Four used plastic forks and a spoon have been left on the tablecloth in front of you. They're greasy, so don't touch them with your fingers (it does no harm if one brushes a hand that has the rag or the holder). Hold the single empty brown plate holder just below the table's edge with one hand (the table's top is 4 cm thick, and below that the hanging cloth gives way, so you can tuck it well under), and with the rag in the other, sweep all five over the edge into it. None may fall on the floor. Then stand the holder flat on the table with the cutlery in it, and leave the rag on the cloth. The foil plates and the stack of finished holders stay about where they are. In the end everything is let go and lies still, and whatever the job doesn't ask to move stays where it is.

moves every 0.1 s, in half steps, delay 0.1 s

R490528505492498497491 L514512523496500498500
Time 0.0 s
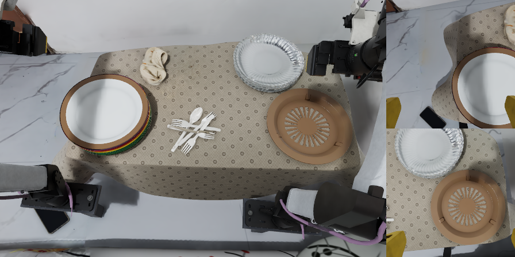C565 R573622346505587549600498492095 L398621359502586552599504489094

R483556511483498491491 L528524548492498497500
R477574516479496489495 L535532566490498495500
R477578518481498485491 L539532573494494494500
R481576519483500481491 L539526571498492496500
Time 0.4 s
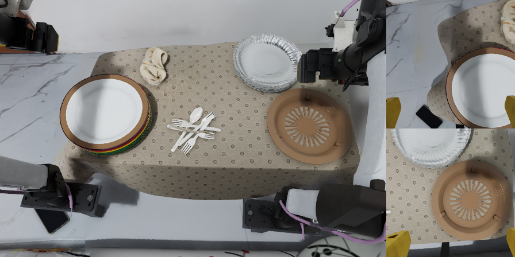C565 R569631346506592540600495497084 L402627365505589545599501487094

R481572517484502479495 L541520565500492496500
R483572513486502477490 L545524565498492498500
R483574509488500475490 L547528565498492498500
R484572505488500475495 L549530561498492498500
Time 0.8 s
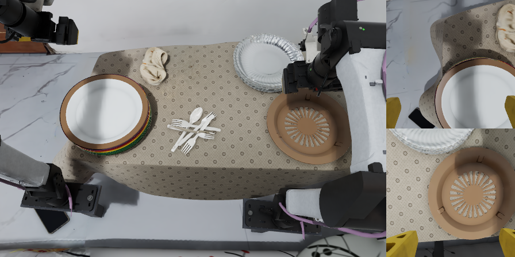C565 R564644346513595529599486502071 L410633374506591541599498488094

R484570501490498473491 L550532557498490498500
R484568499492498469491 L552534554498490500500
R486566495492498469495 L554534550498490500500
R487562493496496468490 L556538548498492500500
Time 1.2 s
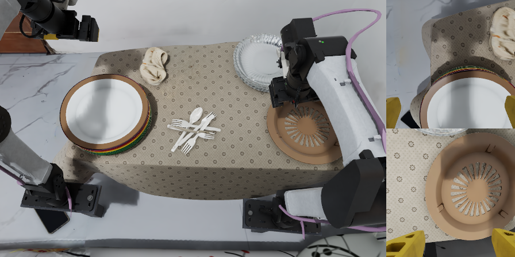C565 R559657344524595521596474510060 L419641382507593537599497489094

R491560489498496468491 L557540546498492500500
R493554486498496468495 L557538542498492502500
R495550486500494466491 L559540540498492502500
R497548484502492466491 L561542536498490502500
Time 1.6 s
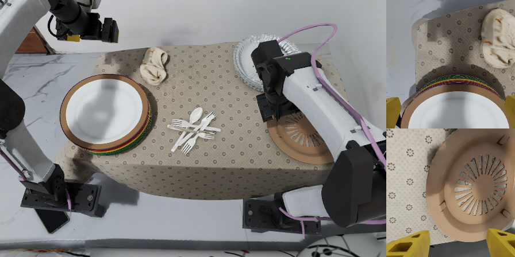C565 R556667341536592518591461517048 L429649387506594533599497490094

R499546482504492466500 L558544532498490502500
R501540480506490466494 L560546528498492504500
R503536482508490465494 L562548526498492504500
R505532482508490467500 L560548526500492504500
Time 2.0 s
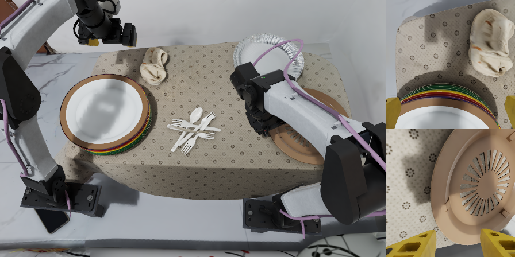C565 R554676336547586520582449525038 L439657390505595530600498491094

R509530481510490467500 L562550522500492504500
R511526481512488467500 L559550518500492504500
R511522481512488469500 L555548516500492504500
R511510489510492475500 L539534513500492504500
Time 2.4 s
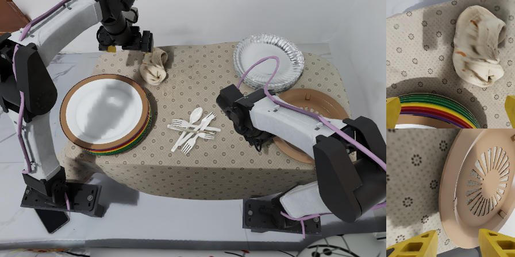C565 R553682332556578527572438531037 L449666392503596527600499492094

R512504493511494479500 L531528512500492504500
R512500495511494481500 L527522510502492504500
R513502491509492481500 L527522508502494504500
R513502491507494481500 L524524504500496504500
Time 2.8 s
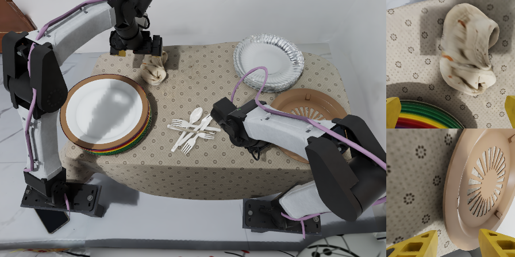C565 R554684330561573532565432532037 L454671393502596527600499494094

R512500493507494483500 L520522505500496504500
R510498495507496485500 L515520507500496506500
R512498495505496486500 L515516507500496506500
R512498495505496486500 L515514507500496504500
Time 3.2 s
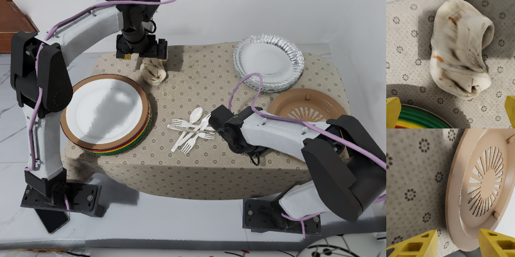C565 R554685329562570535561428533037 L458674393502596526600500494094

R512498493505496486500 L514516505500496504500
R512498493505496486500 L512514503500496504500
R510496495503498488500 L508512503
R510494497503498490500 L504506504
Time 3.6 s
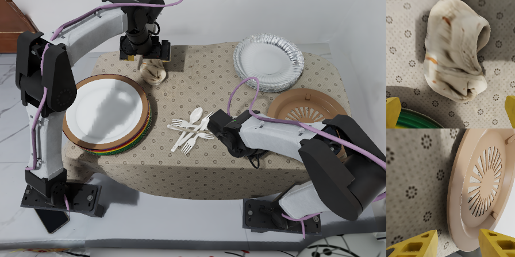C565 R554686328563568537559426534037 L460676393502597526600500495094

R510494499503500492500 L502504504
R510492499503500492500 L500504504
R510492499501500492500 L500504504
R510494497501500492500 L500504502
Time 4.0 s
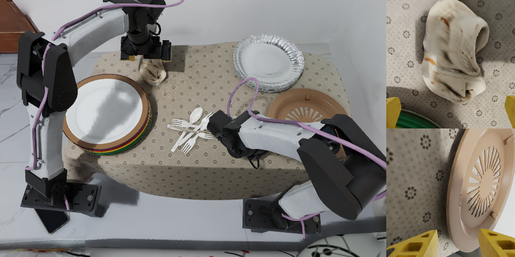C565 R554686329564567538558426533037 L460676393501596527600500496094

R508496495499500492500 L500504500
R508498495 L498502498
R504498496 L498502496
L498500496
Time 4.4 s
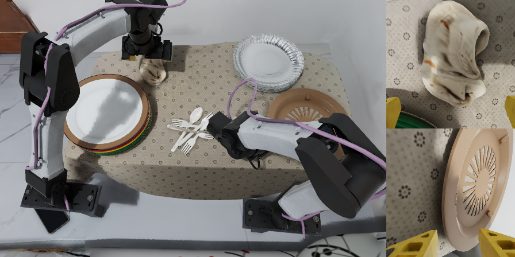C565 R555685328566564539556423532037 L460676394500596527600501496094

hold
hold
hold
hold
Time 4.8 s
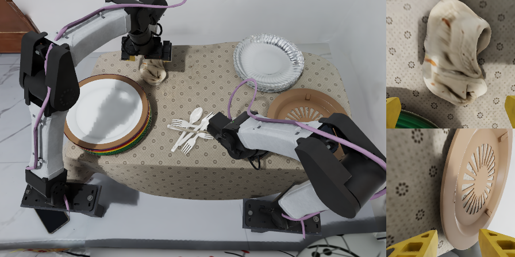C565 R556685328567564538555423532037 L460677393499596526600502496094

hold
R504518504 L503526514
R510536505 L504554528500496500500
R510534505 L504552528
R507530510 L502560528
R503526516504498504500 L500554530
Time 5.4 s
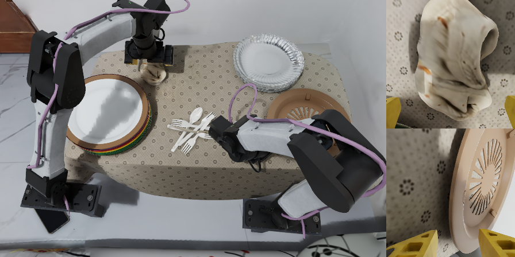C565 R557689327567564537554423534037 L461684395498597524600503497094

R516522521 L500554530506498498500
R528516524 L496566524
R532506530 L491560519
R528504530502496504500 L489548517
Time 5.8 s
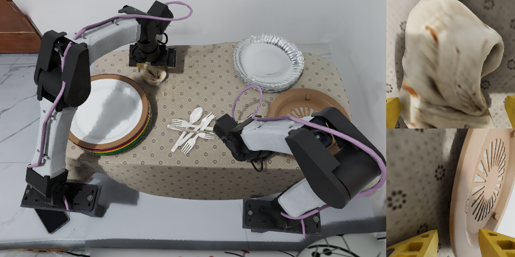C565 R561692329568563537554422532036 L462691398498597526600502497094

R522504524500494504500 L491532515502498498460
R514504523498494506500 L489524511500500498460
R501506514500494504482 L488520505500500498460
R492508507502494502482 L492522499496500498460
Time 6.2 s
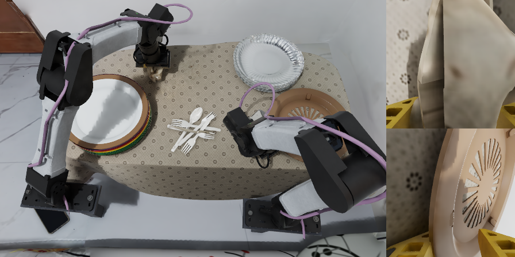C565 R565692332569563537554422532032 L462693400498596528600503498052

R488502505508496493473 L492520497496500498460
R488496503511498485482 L494518498496500498464
R490488503517500479489 L494518496496500498464
R488482503519500479490 L494516496496500498464
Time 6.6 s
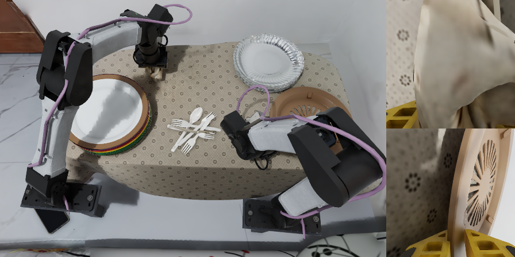C565 R565691332573555541546417531011 L462694400498596528600502498037

R490472505520502478491 L493500492
R490464503521504480492 L493482486
R496438502522504478493 L494450478
R500416500522504476494 L494418470
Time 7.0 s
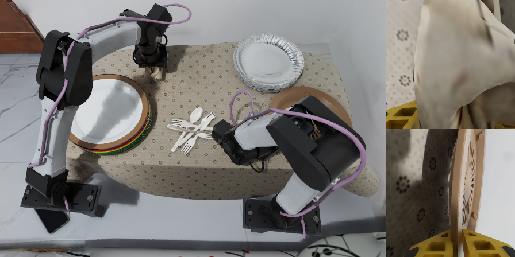C565 R564687332579541546533409523007 L462694400499596528600502498037

R504432498515502483495 L494420472
R508452497509502485495 L499424484
R510472497505500490495 L506430498508500495490
R504480502503500492495 L508438503510500495490
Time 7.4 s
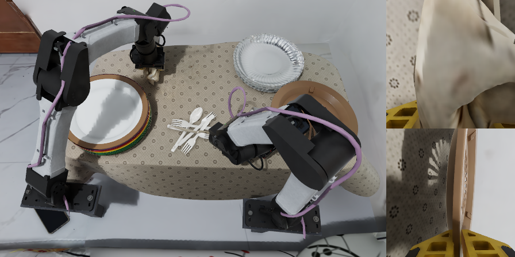C565 R564680332582533547528405517006 L460691396496597522600504498035

R500484506504498494495 L508440505510500495466
R500486506 L509440507510500495469
R498490506 L509444509510500495469
R498494504 L507462508508500495469
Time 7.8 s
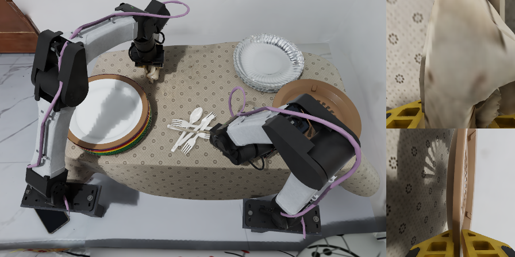C565 R564678332583530547526405516006 L460687396497597524600503498032

R498496504 L502488500
L500508496
L500514496
L500514496
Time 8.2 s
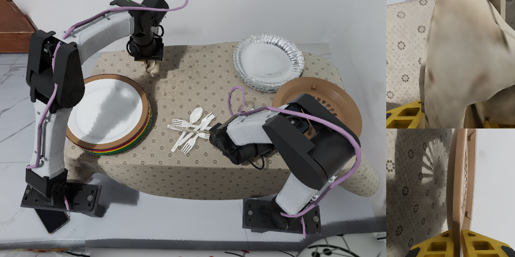C565 R564677333583529548525404515006 L461682397499596527600501498032

L500514496
L500514496
L500514496
L500512496
L500510498
L500508500
L500508500
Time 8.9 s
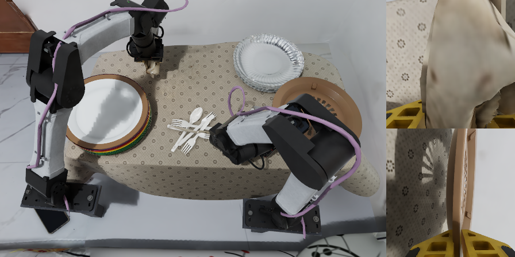C565 R564677333583529548525404515006 L460682397499596527600501498032

L500508500
L500508500
L500506500
L502506502
L502504502
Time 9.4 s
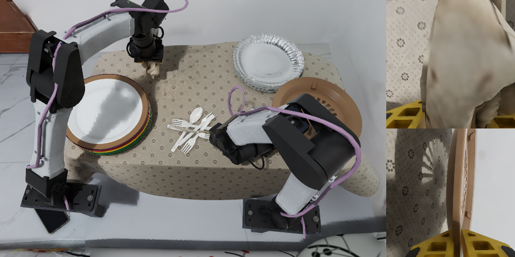C565 R564677333583529548524404516006 L460683396499596526600502498032

hold
hold
L500496502
L500496502
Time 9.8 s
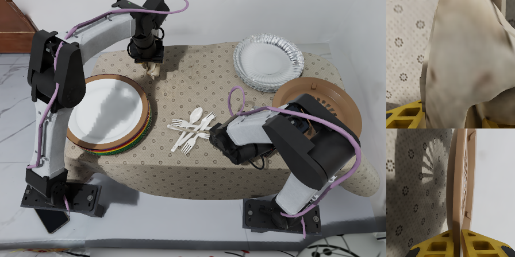C565 R564677333583529548524404516006 L461684396499597526600502498032

L500496502
L500496502
L500496502
L500496502
L500496502
L500496502
L500496502
L500496502
L500496502
L500496502
L500496500
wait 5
R470500496500488502495 L508498495500510500490
R439500492500478502495 L515498491500520500490
R421500490498470502495 L519498487500526500490
R421502484498470500495 L527498484500532500490
R426502477496472498495 L527498480500534500490
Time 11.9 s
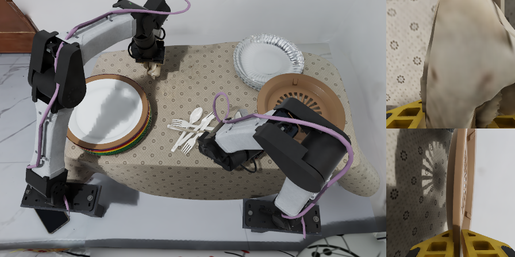C565 R553677333574529560523404518006 L462684396500597526600502491032

R434502475496474498495 L525498480500534498490
R434500471496474498495 L525496480500534498490
R434500469496472498495 L525490482502536498490
R438500468496474496495 L527486484504534496490
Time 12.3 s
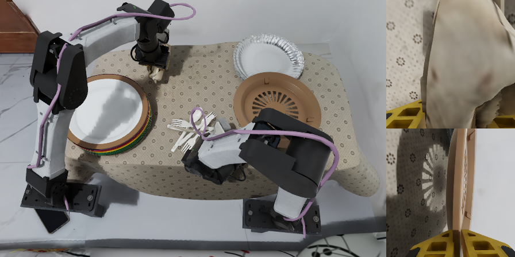C565 R539677331561530573520405522006 L465685393503597524597503476032

R439502462498472496495 L527486482504536496490
R439502456498472496495 L529484480504536496490
R445502454498474496495 L527482482504536496490
R446500450496474496495 L529482482504536496490
